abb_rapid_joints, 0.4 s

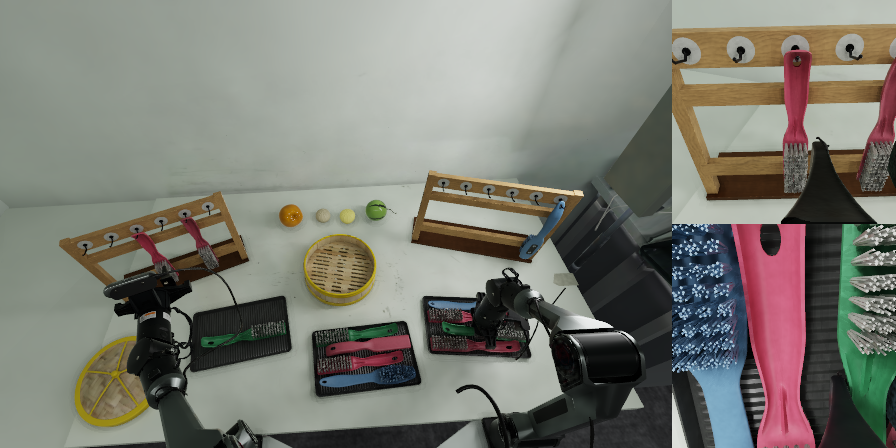R joints -1 95 -43 -3 45 101, 241 -309 29, -3 -3 -100, -99 15 3, 25. L joints 40 64 -37 65 -20 -58, 324 470 277, 91 35 -24, 35 -94 -5, 39. Camera -71 74 926, 62 -2 -79, -6 -100 -2
T_ROB_R: MoveAbsJ [-0.5,94.6,-42.8,-3.4,44.9,100.9], vmax, fine, tool0;
T_ROB_R: g_MoveTo 24.6;
T_ROB_L: MoveAbsJ [40.1,64.1,-37.2,65.4,-20.5,-58.3], vmax, fine, tool0;
T_ROB_L: g_MoveTo 38.5;

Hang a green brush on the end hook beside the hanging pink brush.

T_ROB_R: MoveAbsJ [-1.1,88.7,-44.5,-1.3,50.1,98.7], vmax, fine, tool0;
T_ROB_R: g_MoveTo 12.1;
T_ROB_L: MoveAbsJ [37.9,53.3,-30.3,65.3,-23.9,-54.6], vmax, fine, tool0;
T_ROB_L: g_MoveTo 46.0;
